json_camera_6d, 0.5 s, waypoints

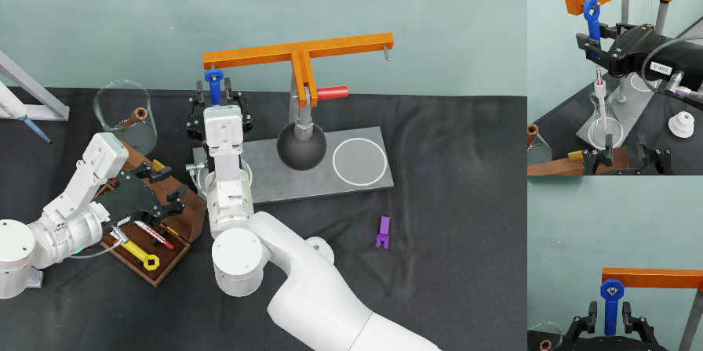R -68 -115 996, -14 -88 46, 99 -13 6, 31. L -133 13 1019, 67 -35 65, 67 67 -33, 30. Camera 1126, 0 -45 -89
{"right": {"position": [-0.068, -0.115, 0.996], "rotation": [-0.003, -0.465, -0.885, 0.990, -0.128, 0.064], "gripper": 0.031}, "left": {"position": [-0.133, 0.013, 1.019], "rotation": [0.323, -0.658, -0.681, 0.665, 0.669, -0.331], "gripper": 0.030}}

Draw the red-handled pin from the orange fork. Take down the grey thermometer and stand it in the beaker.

{"right": {"position": [-0.063, -0.091, 0.984], "rotation": [0.022, -0.469, -0.883, 0.988, -0.127, 0.092], "gripper": 0.032}, "left": {"position": [-0.136, 0.012, 1.015], "rotation": [0.321, -0.655, -0.684, 0.670, 0.668, -0.325], "gripper": 0.030}}
